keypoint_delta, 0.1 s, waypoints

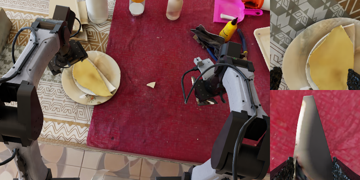R 281 833 328, -6 99 12, 93 2 36, 47. L -185 813 416, 0 99 12, 84 -6 54, 81. Camera 903, 5 93 37, 100 -5 0

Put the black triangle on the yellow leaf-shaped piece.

R436478503509500509497497507 L448493518493502480509497510
